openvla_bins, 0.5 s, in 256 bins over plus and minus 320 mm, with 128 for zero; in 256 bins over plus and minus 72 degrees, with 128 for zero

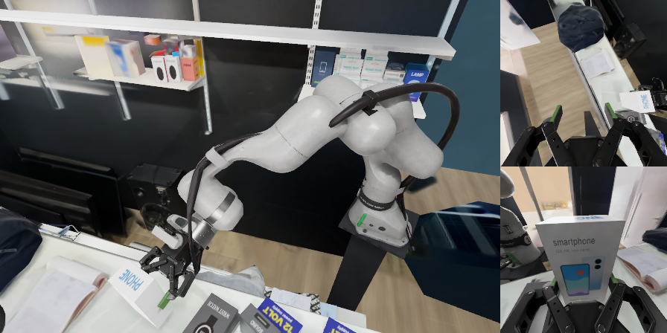R -255 322 673, -55 70 -45, -82 -36 44, 90. L -429 260 348, -40 47 79, 59 -52 61, 91. Camera 814, 0 -78 -63

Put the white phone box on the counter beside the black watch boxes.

130 142 136 123 130 134 139 128 128 128 128 128 128 254
